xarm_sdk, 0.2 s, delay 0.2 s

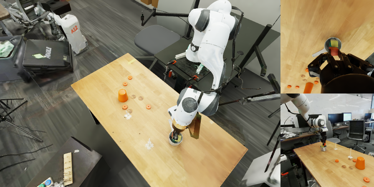R 613 373 98, 0 -1 -100, 84 54 -1, 35. Camera 1015 536 1042, -37 -45 -81, -78 62 0
arm.set_servo_cartesian([613.3, 373.2, 98.3, -179.6, 0.6, 122.5])
arm.set_gripper_position(335)

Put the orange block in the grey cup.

arm.set_servo_cartesian([615.8, 374.4, 85.2, -179.9, -0.1, 121.6])
arm.set_gripper_position(0)
